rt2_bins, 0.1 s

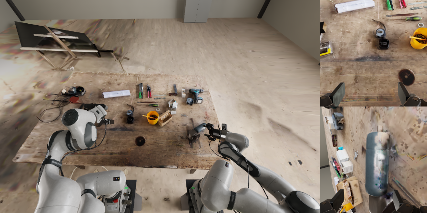R 451 -392 101, 59 56 -58, -57 -23 -79, 87. L 349 358 405, 49 1 -87, -3 -100 -3, 89. Camera -117 -15 1149, 63 1 -78, 0 -100 -1

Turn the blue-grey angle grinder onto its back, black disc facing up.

0 131 132 122 128 128 127 6 128 128 128 128 128 128 0
